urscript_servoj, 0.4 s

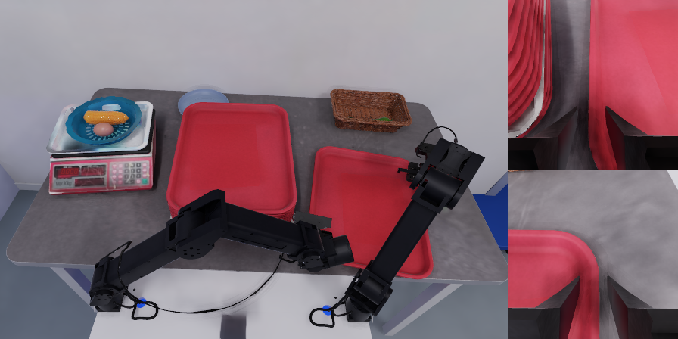R joints -39 121 77 -8 -19 -22, 437 -579 24, 63 -11 -77, -17 -99 1, 32. L joints -83 140 107 -37 -48 -63, 200 -198 28, 76 -12 -64, -16 -99 -1, 32. Camera -273 -23 840, 65 -1 -76, 3 -100 4
servoj([-0.6807, 2.1122, 1.3516, -0.1476, -0.3347, -0.3835]) # right
rq_move(161) # right
servoj([-1.4566, 2.4462, 1.8662, -0.6438, -0.8452, -1.1009]) # left
rq_move(161) # left

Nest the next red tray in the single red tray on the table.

servoj([-0.6780, 2.0043, 1.3658, -0.2751, -0.3408, -0.3718]) # right
rq_move(154) # right
servoj([-1.4698, 2.3576, 1.8654, -0.7517, -0.8248, -1.1266]) # left
rq_move(152) # left
